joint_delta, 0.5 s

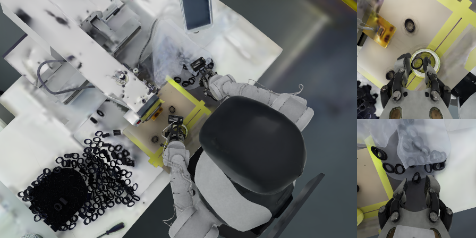R joints -95 -59 77 -125 -81 40 78, 356 -290 69, 50 -20 -84, -25 -97 8, 44. L joints 95 -78 -54 -118 91 -17 -61, 291 6 47, 41 -43 -80, -80 -59 -10, 29. Camera 178 111 1313, 11 -12 -99, -75 -66 0

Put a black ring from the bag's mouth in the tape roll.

R496477516503485480504499 L498499504507502498506517
